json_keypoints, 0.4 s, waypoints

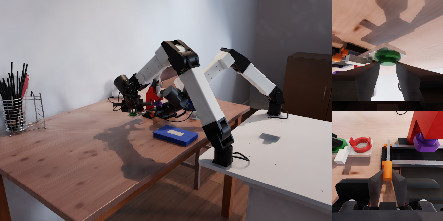R 450 79 27, 85 -7 -53, -8 -100 1, 15. L 513 177 58, 47 -56 -68, 76 65 0, 24. Camera -343 1109 502, 55 -77 -33, -81 -58 1
{"right": {"points": [348.5, 87.9, 90.2, 451.5, 96.6, 26.8, 448.8, 62.0, 27.3]}, "left": {"points": [456.4, 243.9, 139.6, 530.0, 190.9, 58.0, 496.6, 162.4, 58.2]}}

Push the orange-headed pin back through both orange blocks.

{"right": {"points": [329.3, 89.2, 91.5, 431.7, 90.2, 28.1, 430.2, 70.3, 28.4]}, "left": {"points": [456.3, 244.0, 139.4, 520.7, 183.3, 57.8, 505.5, 170.3, 57.9]}}
